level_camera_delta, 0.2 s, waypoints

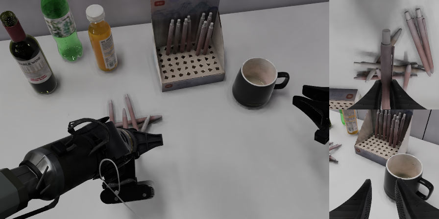R 263 527 330, -67 36 65, 70 0 71, 25. L -73 592 259, 3 91 42, -99 8 -11, 9. Camera 697, 0 87 50, 100 0 0

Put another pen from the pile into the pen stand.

R500500500500500500499 L501499502500499498491
